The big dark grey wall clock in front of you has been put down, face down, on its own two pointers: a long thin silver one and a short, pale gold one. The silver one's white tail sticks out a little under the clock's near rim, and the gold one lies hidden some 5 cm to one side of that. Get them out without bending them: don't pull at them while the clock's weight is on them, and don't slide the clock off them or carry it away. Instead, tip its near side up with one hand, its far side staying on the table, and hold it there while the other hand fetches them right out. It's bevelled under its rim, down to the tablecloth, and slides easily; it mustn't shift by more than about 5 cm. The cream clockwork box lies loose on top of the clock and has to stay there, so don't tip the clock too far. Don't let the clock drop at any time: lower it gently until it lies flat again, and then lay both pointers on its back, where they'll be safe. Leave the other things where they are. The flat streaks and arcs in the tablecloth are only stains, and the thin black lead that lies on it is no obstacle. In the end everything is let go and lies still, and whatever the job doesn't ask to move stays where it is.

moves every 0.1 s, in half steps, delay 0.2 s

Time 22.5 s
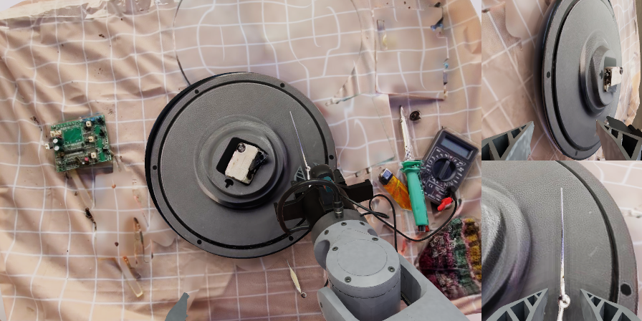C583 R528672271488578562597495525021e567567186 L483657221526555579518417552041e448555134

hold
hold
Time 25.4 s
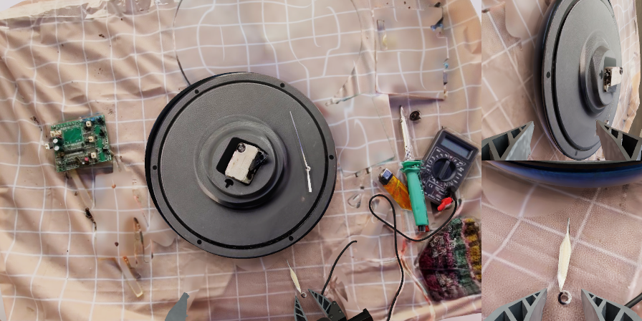C583 R527682219470577557588499548022e576563164 L483657221526555579518417552041e448555134

R502502501500500500491
hold
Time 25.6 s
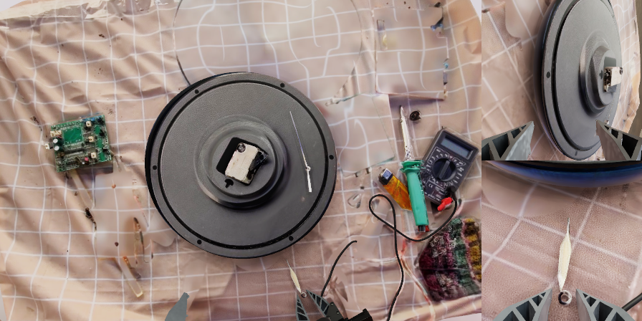C583 R526682219470577557588499548011e576563164 L483657221526555579518417552041e448555134

R502494501
R500484500
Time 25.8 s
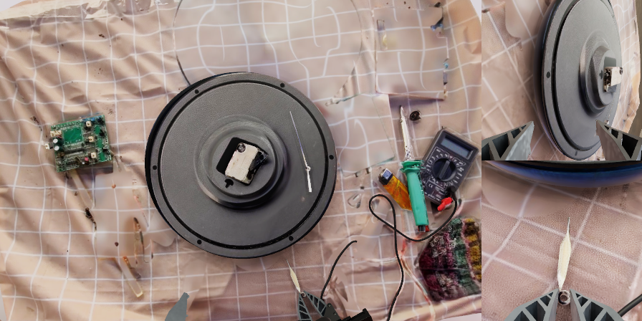C583 R526682219470577557588499548007e576563164 L483657221526555579518417552041e448555134

R499464502500492500500
R497448501498484499500
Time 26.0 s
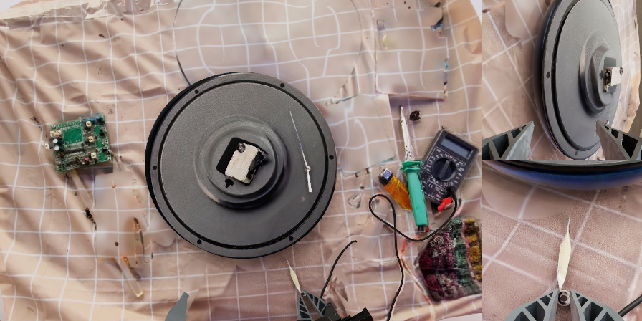C583 R526682219470577557588499548007e577563164 L483657221526555579518417552041e448555134

R485436519498466499500
R468432534498450499500
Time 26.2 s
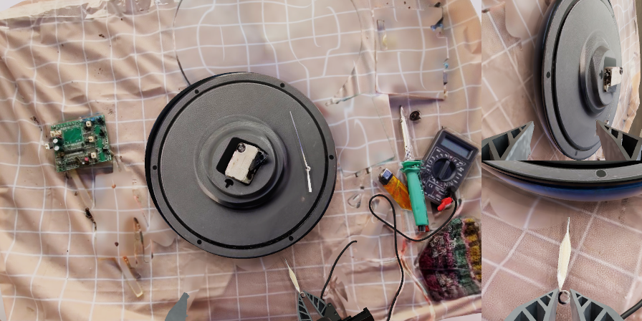C583 R526676220468577555585499552007e583560163 L483657221526555579518417552041e448555134

R454452566501444496500
R445476583501442496500
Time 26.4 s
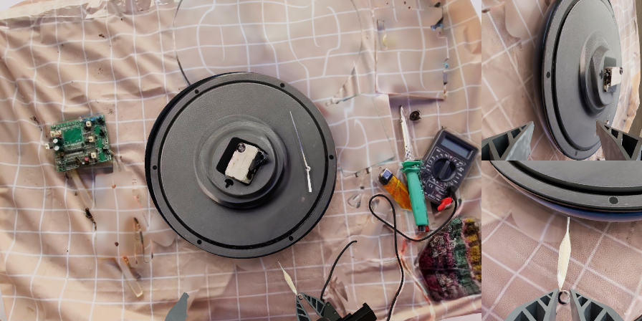C583 R523672221461578549578500562007e587558165 L483657221526555579518417552041e448555134

R437494591501444498500
R439504592502446497500
